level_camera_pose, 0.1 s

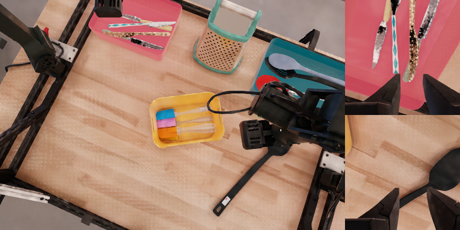R 241 548 43, 1 100 0, 99 -1 11, 24. L -153 549 407, -1 100 -2, 0 -2 -100, 20. Camera 700, 0 99 17, 100 0 0
R560637261501600500599499511024 L462637352499600498500498400020

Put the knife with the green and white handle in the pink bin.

done
